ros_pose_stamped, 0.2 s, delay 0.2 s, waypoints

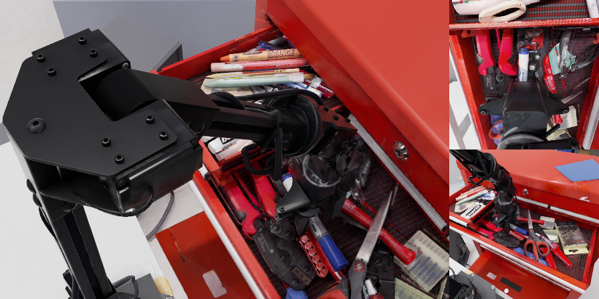R 247 36 39, 2 0 -100, 100 -2 2, 31. Camera 21 -174 601, 26 49 -83, 88 -47 0
pose: {position: {x: 0.2467, y: 0.0358, z: 0.0386}, orientation: {x: 0.714, y: 0.700, z: 0.007, w: 0.009}}
gripper: {position: 0.0308}

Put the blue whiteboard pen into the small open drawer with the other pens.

pose: {position: {x: 0.2464, y: 0.0357, z: 0.0358}, orientation: {x: 0.714, y: 0.700, z: 0.005, w: 0.008}}
gripper: {position: 0.0000}
